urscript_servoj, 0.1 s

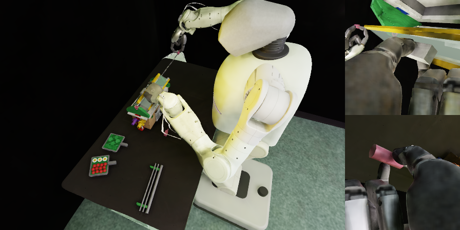R joints 105 -64 -21 72 -94 34 14, 498 -407 194, -23 17 -96, -96 12 26, 14, tips -29 -86 195, -26 -104 195, -15 -76 100, 4 -80 92, 22 -87 79. L joints 22 -27 63 110 -128 17 -14, 482 24 210, 27 -68 -68, 95 7 31, 12, tips -30 94 190, -30 113 190, -12 79 98, 5 80 91, 24 86 80. Camera 148 690 863, 22 -61 -76, -94 -34 0
servoj([1.8312, -1.1131, -0.3656, 1.2503, -1.6361, 0.6014, 0.2411]) # right
rq_move(219) # right
set_thumb([-0.029, -0.086, 0.195]) # right
set_index([-0.026, -0.104, 0.195]) # right
set_middle([-0.015, -0.076, 0.100]) # right
set_ring([0.004, -0.080, 0.092]) # right
set_little([0.022, -0.087, 0.079]) # right
servoj([0.3810, -0.4723, 1.0948, 1.9160, -2.2295, 0.3051, -0.2412]) # left
rq_move(223) # left
set_thumb([-0.030, 0.094, 0.190]) # left
set_index([-0.030, 0.113, 0.190]) # left
set_middle([-0.012, 0.079, 0.098]) # left
set_ring([0.005, 0.080, 0.091]) # left
set_little([0.024, 0.086, 0.080]) # left

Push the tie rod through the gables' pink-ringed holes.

rq_move(255) # right
set_index([-0.026, -0.104, 0.196]) # right
servoj([0.3772, -0.4723, 1.0918, 1.9086, -2.2333, 0.2964, -0.2356]) # left
rq_move(255) # left
set_thumb([-0.030, 0.093, 0.190]) # left
